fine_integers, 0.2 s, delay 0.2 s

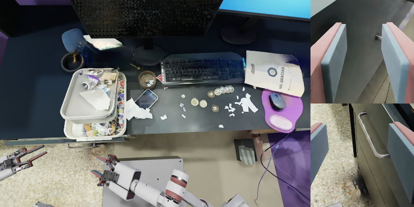R 272 152 97, 26 79 -55, 95 -32 -1, 43. L 331 447 -19, 46 -81 -36, -87 -49 0, 26. Camera 347 -52 704, 25 -4 -97, -4 -100 3
27199,15173,9692,-19235,-13708,-10262,4308,33065,44719,-1935,19071,-11081,13023,2568

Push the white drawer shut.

27198,15184,9688,-19236,-13708,-10260,4466,33507,44720,-1944,19049,-11067,13167,2610
